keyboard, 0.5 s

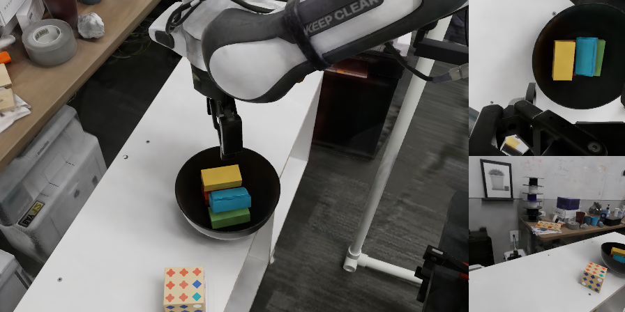R -20 630 523, 0 100 0, 25 0 -97, 89. Camera 790, 0 79 61, 100 0 0

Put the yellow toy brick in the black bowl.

esc
